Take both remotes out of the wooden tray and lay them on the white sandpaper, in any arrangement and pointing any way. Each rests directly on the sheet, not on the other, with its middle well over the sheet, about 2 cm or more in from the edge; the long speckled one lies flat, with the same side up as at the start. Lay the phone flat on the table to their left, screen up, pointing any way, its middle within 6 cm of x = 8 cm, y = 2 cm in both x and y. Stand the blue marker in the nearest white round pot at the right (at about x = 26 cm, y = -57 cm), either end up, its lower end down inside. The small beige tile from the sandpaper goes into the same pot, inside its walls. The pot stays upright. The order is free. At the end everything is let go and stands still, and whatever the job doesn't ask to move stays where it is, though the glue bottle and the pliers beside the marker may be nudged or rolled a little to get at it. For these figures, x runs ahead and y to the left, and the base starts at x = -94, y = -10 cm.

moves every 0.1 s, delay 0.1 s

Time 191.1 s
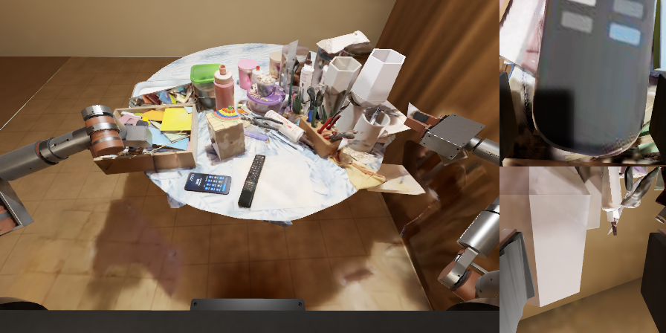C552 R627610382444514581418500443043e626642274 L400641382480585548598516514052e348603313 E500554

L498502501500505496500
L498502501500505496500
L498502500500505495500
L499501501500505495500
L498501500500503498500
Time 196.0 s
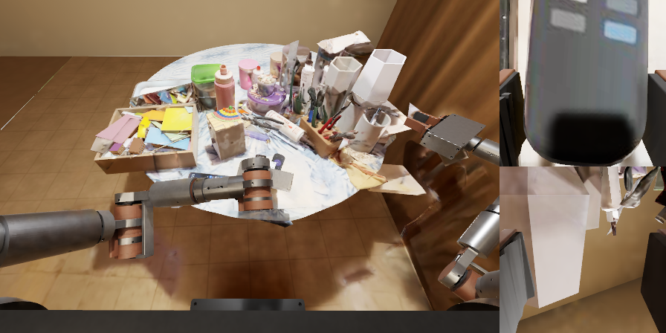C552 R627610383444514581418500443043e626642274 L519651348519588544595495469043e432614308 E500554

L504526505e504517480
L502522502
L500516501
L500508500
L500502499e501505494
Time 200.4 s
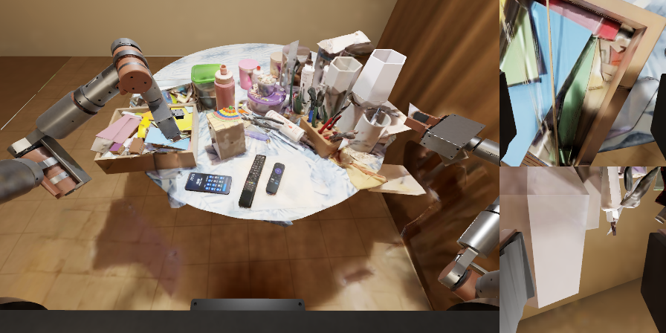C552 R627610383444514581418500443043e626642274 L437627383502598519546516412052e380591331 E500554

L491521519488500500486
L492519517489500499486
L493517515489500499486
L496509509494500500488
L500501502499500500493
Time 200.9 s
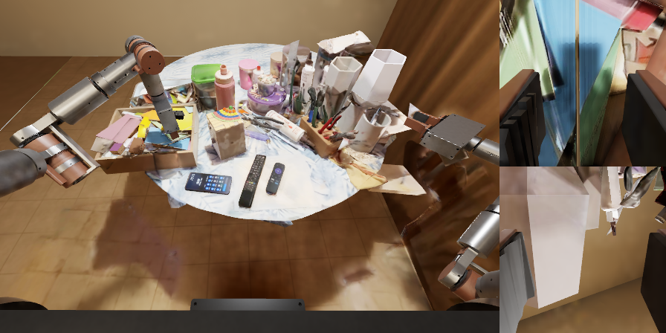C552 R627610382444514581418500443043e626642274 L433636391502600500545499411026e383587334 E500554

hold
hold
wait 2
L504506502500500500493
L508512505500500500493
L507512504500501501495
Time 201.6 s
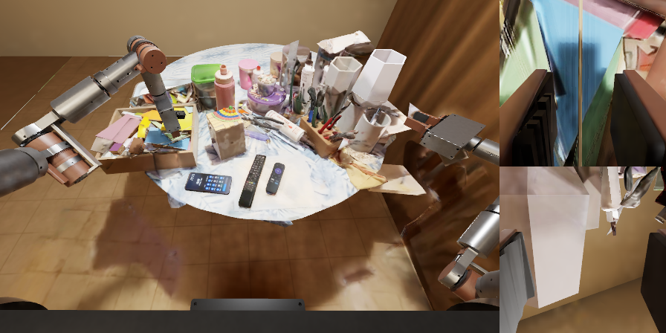C552 R627610383444514581418500443043e626642274 L436638392504600501545499411019e385587334 E500554

L506510503
L504509502
L501508500
L500507500
L500507500
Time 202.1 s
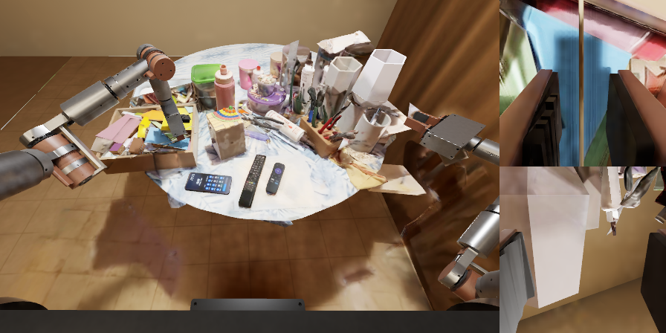C552 R627610383444514581418500443043e626642274 L437643393503600501544499410017e387588334 E500554

L500504500
hold
hold
hold
L500503500
L499505500
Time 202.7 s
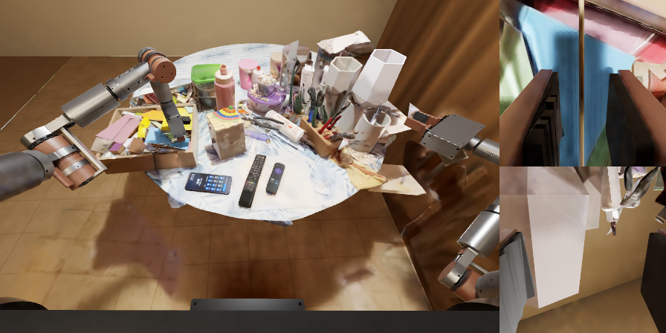C552 R627610383444514581418500443043e626642274 L437644393503600501544500410017e387588334 E500554

L499503500
hold
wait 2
L500500500500500499495
L500500501501500499495
L500500500500500500495
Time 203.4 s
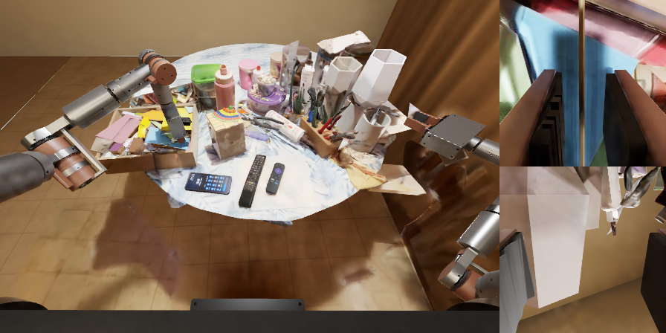C552 R627610383444514581418500443043e626642274 L437645393503600501544499410014e387589333 E500554

L500500500500500500495
L500500500500500500495
L500500500500500500495
hold
hold
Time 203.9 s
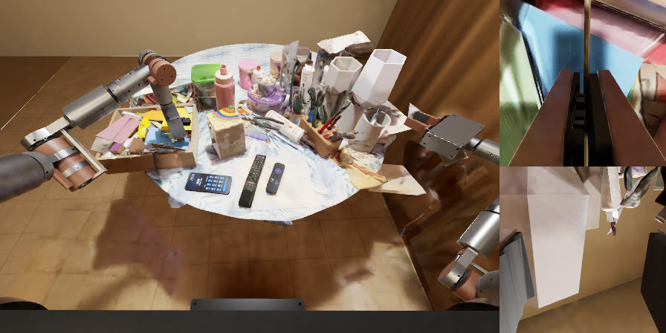C552 R627610383444514581418500443043e626642274 L437646393503600501544500410002e388588333 E500554

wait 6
L500492502500498501500
L500485504499497501500
L500482506499496501500
L499481506499496502500
L497488507500493502500
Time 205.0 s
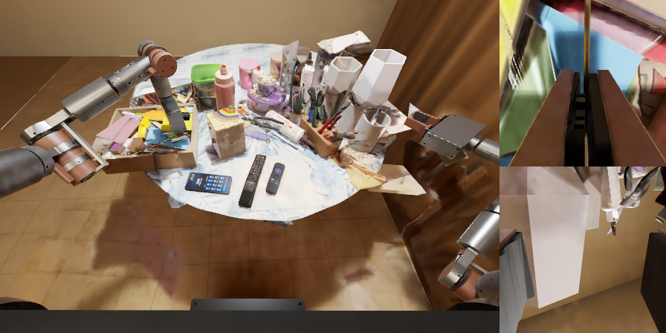C552 R627610383444514581418500443043e626642274 L436639395500600500549500413002e390585335 E500554

L496495508500489501500
L495499507499488500500
L495500508500488500500
L497504505500493500500e507505498
L499507501e506508497
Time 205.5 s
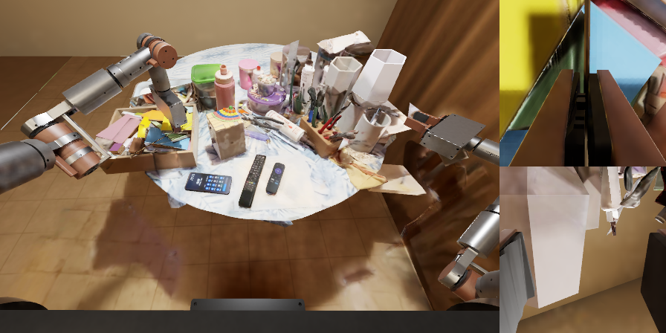C552 R627610383444514581418500443043e626642274 L434638399499600500564501423002e392582336 E500554

L501505499
hold
hold
hold
L499497499
L497493498
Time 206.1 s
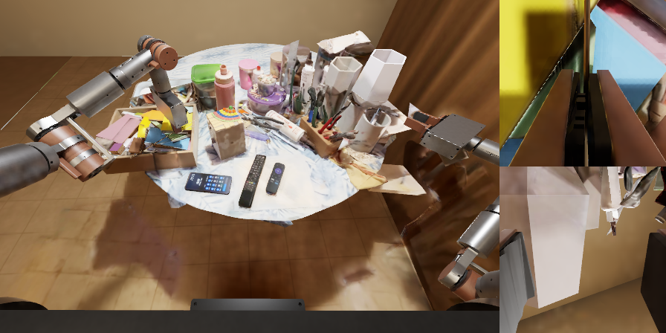C552 R627610383444514581418500443043e626642274 L434639398499600499564500423002e393584335 E500554

L495495497
L493499496
L495504497
L497507499
L499505500
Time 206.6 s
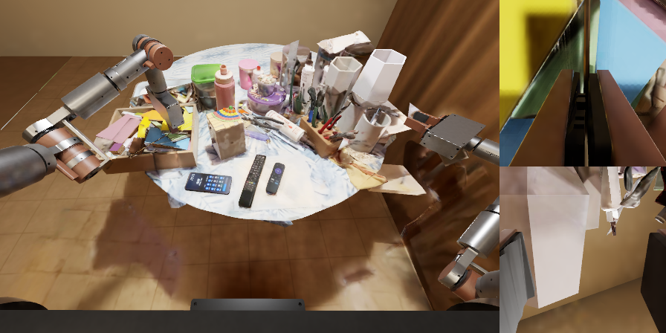C552 R627610383444514581418500443043e626642274 L431639397499600499564500423002e391585335 E500554

hold
hold
hold
L500499500500499500509
L500500500500499500509
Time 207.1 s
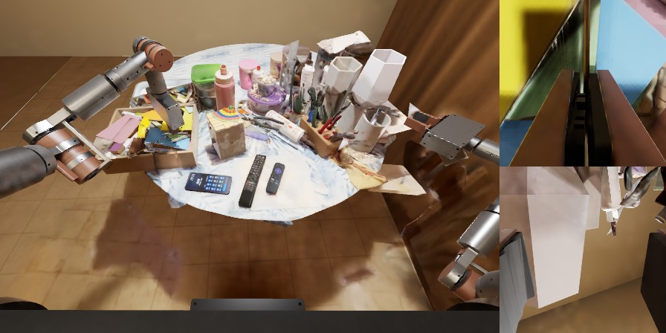C552 R627610383444514581418500443043e626642274 L431640397499600499565500424007e390585335 E500554

hold
hold
hold
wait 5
L500488500
L500477500
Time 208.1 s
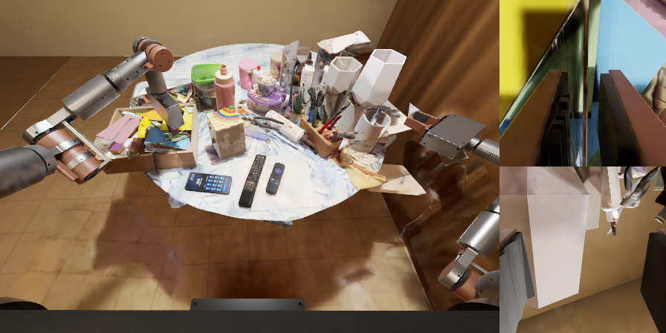C552 R627610383444514581418500443043e626642274 L431639397499600499565500424011e390584335 E500554

L499470497
L497468493
L491467483
L486467473
L483469469e485511495
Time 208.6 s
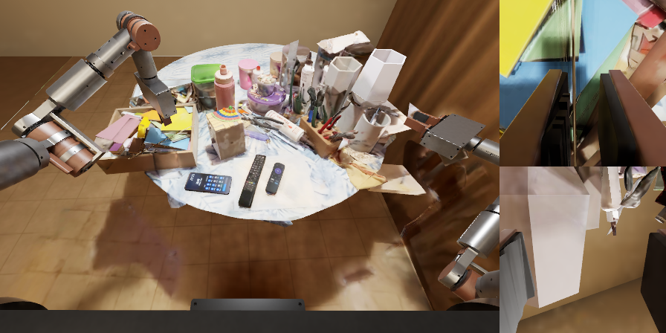C552 R627610382444514581418500443043e626642274 L428621389499600499565500424011e386582335 E500554

L483469468e486509495
L488475473
L489480479
L495489489
L499497498e493495501
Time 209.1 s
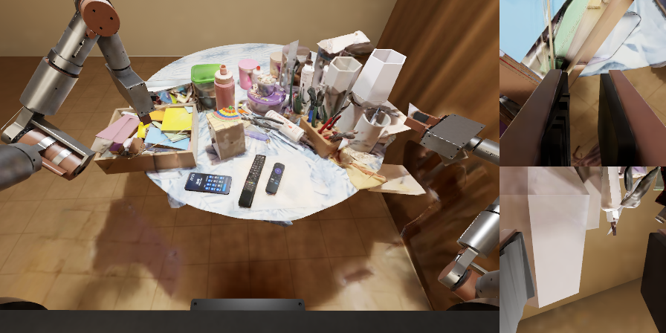C552 R627610383444514581418500443043e626642274 L421609377499600500565500424011e380584334 E500554

Le494495501
hold
hold
hold
hold
